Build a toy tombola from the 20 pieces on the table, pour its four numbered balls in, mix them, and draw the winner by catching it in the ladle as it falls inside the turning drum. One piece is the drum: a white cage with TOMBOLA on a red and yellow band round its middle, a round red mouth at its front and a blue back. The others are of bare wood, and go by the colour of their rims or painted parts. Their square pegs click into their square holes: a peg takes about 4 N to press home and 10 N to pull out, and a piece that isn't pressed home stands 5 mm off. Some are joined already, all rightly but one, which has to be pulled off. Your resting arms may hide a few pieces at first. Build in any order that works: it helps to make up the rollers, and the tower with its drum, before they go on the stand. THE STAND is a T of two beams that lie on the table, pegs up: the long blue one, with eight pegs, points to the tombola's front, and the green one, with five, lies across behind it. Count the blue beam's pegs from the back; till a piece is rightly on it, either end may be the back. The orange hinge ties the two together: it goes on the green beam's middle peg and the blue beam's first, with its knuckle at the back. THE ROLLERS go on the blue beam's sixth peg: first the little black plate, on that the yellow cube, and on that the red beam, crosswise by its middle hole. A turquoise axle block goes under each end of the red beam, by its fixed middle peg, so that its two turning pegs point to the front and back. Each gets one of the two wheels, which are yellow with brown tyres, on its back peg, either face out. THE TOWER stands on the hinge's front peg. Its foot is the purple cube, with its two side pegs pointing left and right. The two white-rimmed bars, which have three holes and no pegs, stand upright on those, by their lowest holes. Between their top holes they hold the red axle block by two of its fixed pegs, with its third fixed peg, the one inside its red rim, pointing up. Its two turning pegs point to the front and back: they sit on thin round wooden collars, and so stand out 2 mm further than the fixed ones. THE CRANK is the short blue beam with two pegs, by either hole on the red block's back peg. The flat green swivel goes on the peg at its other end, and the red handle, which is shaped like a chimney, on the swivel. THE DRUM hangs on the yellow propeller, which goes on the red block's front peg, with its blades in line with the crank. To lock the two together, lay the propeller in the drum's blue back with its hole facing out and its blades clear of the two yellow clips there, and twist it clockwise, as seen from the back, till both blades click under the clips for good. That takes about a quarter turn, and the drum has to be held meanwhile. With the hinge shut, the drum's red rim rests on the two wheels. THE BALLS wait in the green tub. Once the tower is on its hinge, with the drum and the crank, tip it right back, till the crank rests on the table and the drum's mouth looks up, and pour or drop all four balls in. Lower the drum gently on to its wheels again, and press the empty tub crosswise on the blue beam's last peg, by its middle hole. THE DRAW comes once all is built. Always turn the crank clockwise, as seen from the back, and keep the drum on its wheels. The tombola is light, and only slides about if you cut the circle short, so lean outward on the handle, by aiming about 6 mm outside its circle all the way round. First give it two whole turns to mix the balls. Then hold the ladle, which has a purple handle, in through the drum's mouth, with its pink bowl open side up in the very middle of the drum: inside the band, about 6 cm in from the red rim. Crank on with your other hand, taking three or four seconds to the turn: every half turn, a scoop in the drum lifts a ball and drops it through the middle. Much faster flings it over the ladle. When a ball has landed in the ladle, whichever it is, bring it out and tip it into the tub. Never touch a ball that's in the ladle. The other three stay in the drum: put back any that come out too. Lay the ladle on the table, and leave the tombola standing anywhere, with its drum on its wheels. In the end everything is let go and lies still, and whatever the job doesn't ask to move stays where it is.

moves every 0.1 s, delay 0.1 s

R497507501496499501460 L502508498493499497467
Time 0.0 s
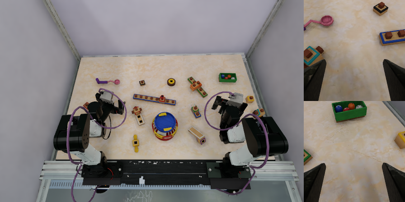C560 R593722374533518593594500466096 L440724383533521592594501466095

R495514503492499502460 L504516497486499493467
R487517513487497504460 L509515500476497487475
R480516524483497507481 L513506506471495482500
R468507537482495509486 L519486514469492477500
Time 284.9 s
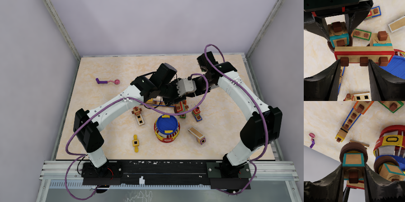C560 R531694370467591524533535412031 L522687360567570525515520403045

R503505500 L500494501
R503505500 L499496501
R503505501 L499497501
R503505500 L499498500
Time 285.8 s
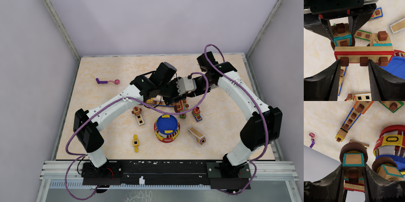C560 R531694370467591524533535412031 L522685361567569526516521404045

R501504500
R501504499
R501504499
R501504499
R500503499
hold
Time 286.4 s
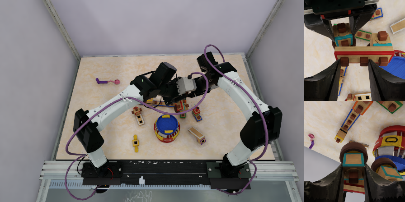C560 R531694370467592524533535412031 L522685361567569526516521404045

hold
hold
hold
hold
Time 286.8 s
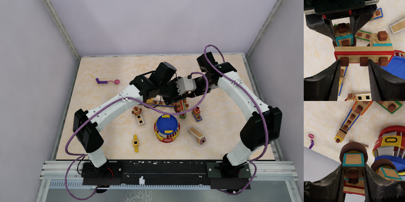C560 R531694370468592524533534412031 L522685361568569527516522404045

L500502500
L500502500
L501501499500499501490
L503499499501499501490
L504499500
L506499499
L507500499
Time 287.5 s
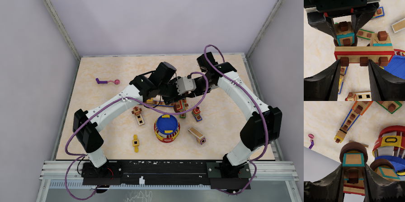C560 R531694370468592523533534412031 L521685361567569528517522404045

L507502499
L507503499
L507504500
L508505500
L508506500
L509506499
L510507500
L510507500
L510508500
L510508500
L510509500
L510509500
L510508500
L510509500
L510508500
L510508500
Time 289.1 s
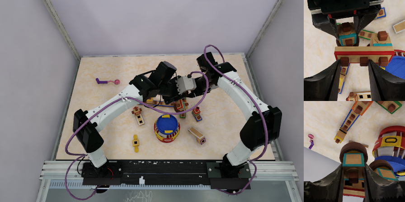C560 R531695370468592523533534412031 L521684362567569529518523404045

L508505501
L505500501
L502497501
L501497501
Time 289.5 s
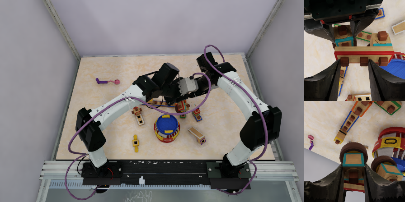C560 R532695370469592523533534412031 L523687362566570528517522404045

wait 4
L500501500
L500502502
L501503501
L503504501
L503505500
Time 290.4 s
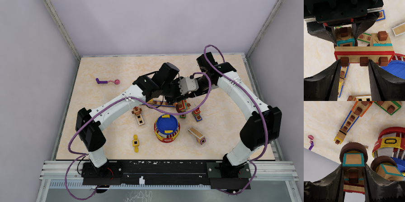C560 R532695370469592523533534412031 L524686362567569529518523404045

L503506499
L502507498
L501509498
L501510498
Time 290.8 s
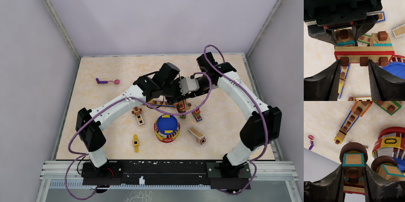C560 R532695370468592523533534412031 L525686362567568529518523404045

L501511497
L500511498
L500511498
L500511498
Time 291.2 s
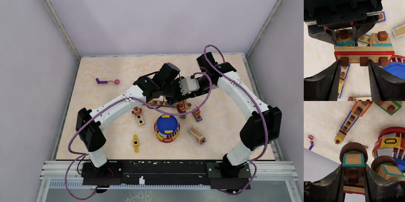C560 R532695370468592523533534412031 L525686362567568529518523404045

L500511498
L500511497
L500511497
R498499499 L498509496498501502490
R497497499 L498507496497501502490
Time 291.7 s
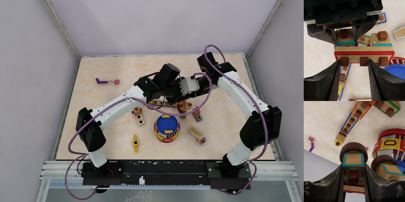C560 R533695370470592524533533412031 L525687362568567530518524405045

R497497499 L498506496
R497497499 L498505496
R497497499 L498505496
R497497499 L498505496
R497497499 L498505496
R497497499 L498505496
R497497499 L499504497
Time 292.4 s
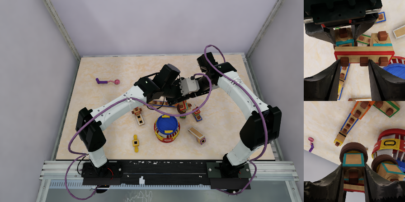C560 R532695370469592523533533412031 L525687362567568529518523404045

R499498501
R499498501
R499498501
R499498501
R499498501
R499498501
R499498501
R499498501
R499498501
R499498501
R497496501501500502490 L500503500498500500490
R496495501501499503490 L501504500497501500490
R495495501501499503490 L505501503500499496490
R494494501502499503490 L509497505504498492490
